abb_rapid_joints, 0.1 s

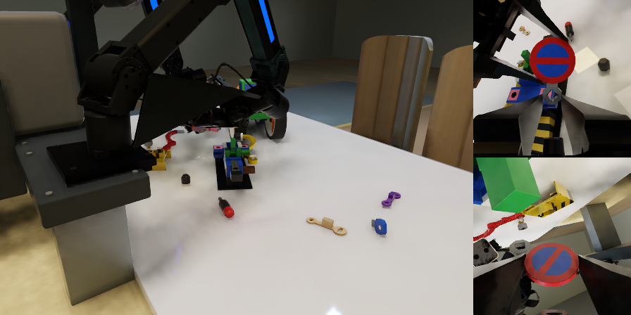R joints 16 145 91 -61 -57 -101, 301 -16 132, -46 76 -46, -89 -36 30, 53. L joints -11 133 61 -2 61 -75, 321 26 112, -8 -87 -49, -85 32 -42, 21. Camera -146 -737 383, 56 74 -37, 79 -61 0
T_ROB_R: MoveAbsJ [15.9,145.4,90.9,-60.6,-56.6,-101.1], vmax, fine, tool0;
T_ROB_R: g_MoveTo 52.5;
T_ROB_L: MoveAbsJ [-11.4,133.0,60.6,-2.1,61.0,-75.1], vmax, fine, tool0;
T_ROB_L: g_MoveTo 21.5;

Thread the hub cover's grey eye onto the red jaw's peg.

T_ROB_R: MoveAbsJ [15.9,145.4,90.8,-60.5,-56.6,-101.1], vmax, fine, tool0;
T_ROB_R: g_MoveTo 40.1;
T_ROB_L: g_MoveTo 10.2;
